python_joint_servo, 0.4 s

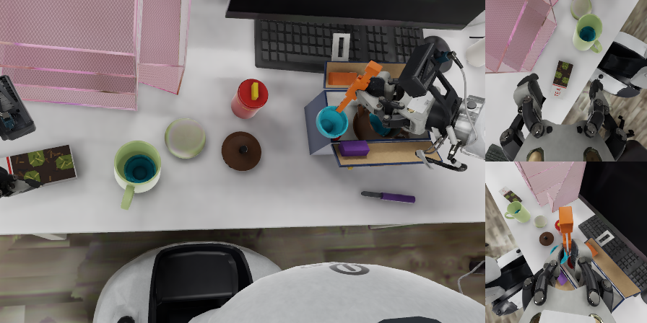R joints -82 -36 88 -125 -24 -23 54, 399 -169 252, 48 68 -55, 82 -58 0, 12. L joints 25 14 -7 -118 29 -40 -18, 299 351 193, 29 -50 -82, -87 -50 0, 88. Camera 151 189 851, 20 -24 -95, -4 -97 24
right.servo_j([-1.437, -0.621, 1.540, -2.182, -0.425, -0.403, 0.944])
right.gripper.move(0.012)
left.servo_j([0.437, 0.249, -0.122, -2.060, 0.514, -0.696, -0.315])
left.gripper.move(0.088)

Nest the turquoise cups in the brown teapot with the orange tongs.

right.servo_j([-1.539, -0.580, 1.689, -2.123, -0.382, -0.476, 0.914])
right.gripper.move(0.000)
